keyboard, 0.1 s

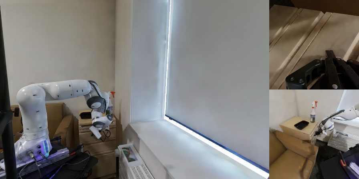R -429 660 1335, -61 70 38, -68 -70 20, 4. Camera 531, 0 12 99, 100 -2 0

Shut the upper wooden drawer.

> z14
